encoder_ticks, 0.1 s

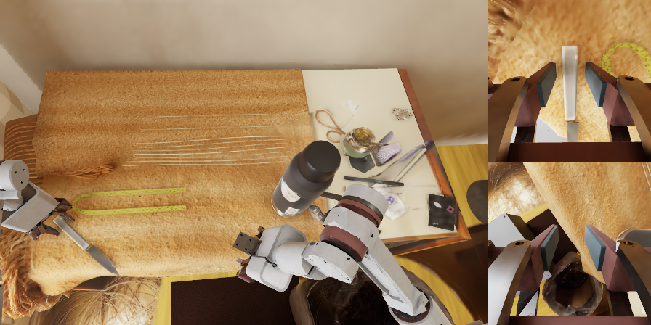R joints 159 -94 -130 -73 45 113 -8, 519 -16 170, 16 16 -97, 85 -52 5, 33. L joints -131 -96 87 -64 7 105 -47, 638 417 19, 0 0 -100, 73 -68 0, 37. Camera 448 50 779, 40 -11 -91, -8 -99 9
3859,981,571,1222,2555,3338,1954,33,561,955,3037,1316,2124,3239,1515,37

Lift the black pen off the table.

3856,979,569,1221,2553,3336,1956,32,556,955,3037,1307,2124,3256,1516,38
